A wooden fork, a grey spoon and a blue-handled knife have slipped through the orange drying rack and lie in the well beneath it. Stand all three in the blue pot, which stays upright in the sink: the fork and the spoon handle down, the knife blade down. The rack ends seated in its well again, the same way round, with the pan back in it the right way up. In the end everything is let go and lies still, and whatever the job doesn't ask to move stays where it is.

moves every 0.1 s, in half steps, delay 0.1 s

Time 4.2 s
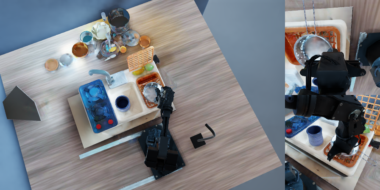C575 R513761310479598503467490594004

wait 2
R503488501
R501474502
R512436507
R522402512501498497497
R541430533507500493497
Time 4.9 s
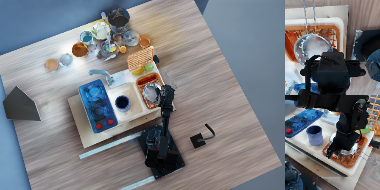C575 R514752310480598498464495593000

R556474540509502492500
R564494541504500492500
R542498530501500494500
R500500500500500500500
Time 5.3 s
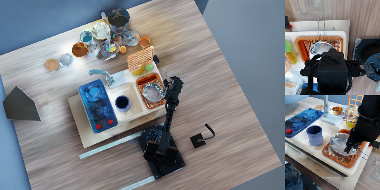C575 R524748317485599501465494594000

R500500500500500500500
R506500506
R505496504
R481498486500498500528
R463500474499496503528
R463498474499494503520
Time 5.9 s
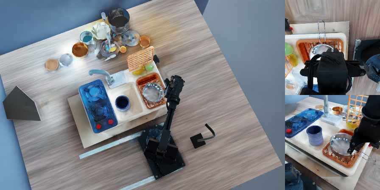C575 R522748316485599500465494594024

R467496476499494503500
R481496486
R487504492
R487512492
